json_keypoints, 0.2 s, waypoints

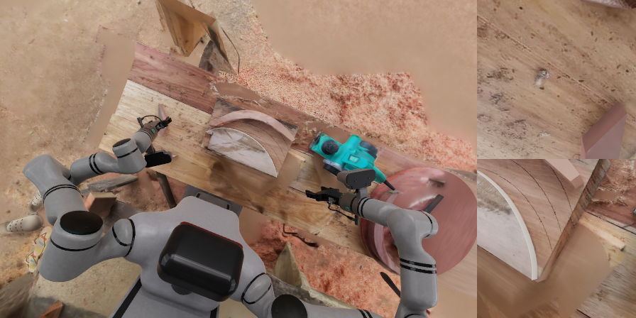R 245 -320 164, -14 26 -95, 47 -83 -30, 62. L 246 328 44, 28 20 -94, -58 81 0, 64. Camera 313 14 908, -9 -4 -99, 39 -92 0
{"right": {"points": [261.9, -351.6, 278.5, 225.4, -286.0, 176.3, 264.5, -354.1, 151.7]}, "left": {"points": [212.8, 303.7, 156.9, 221.7, 362.3, 44.3, 270.6, 293.7, 44.0]}}

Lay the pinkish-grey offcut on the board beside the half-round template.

{"right": {"points": [262.0, -351.8, 278.5, 225.4, -286.2, 176.3, 264.6, -354.4, 151.6]}, "left": {"points": [212.9, 303.8, 147.0, 221.6, 362.4, 34.5, 270.7, 294.0, 34.2]}}
